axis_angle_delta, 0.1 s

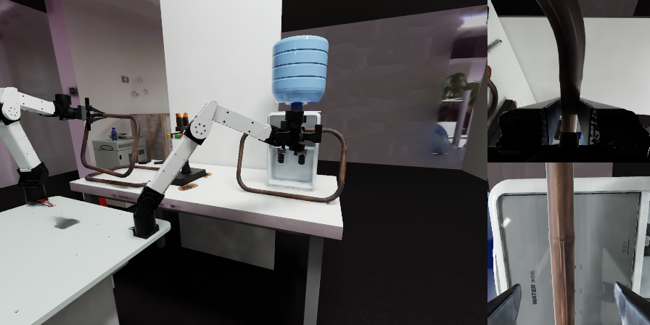R 486 -691 289, 100 -1 -1, -1 1 -100, 65. L 384 354 360, 89 -45 -9, 9 -3 100, 20. Camera -436 -820 377, 90 37 -23, 38 -92 -1

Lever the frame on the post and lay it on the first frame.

right position: 0.2 -0.2 0.0; rotation: -0.39 -0.38 0.84 1.0; gripper: 6.5
left position: -0.3 0.1 -0.7; rotation: -0.55 0.81 0.20 2.6; gripper: 0.0
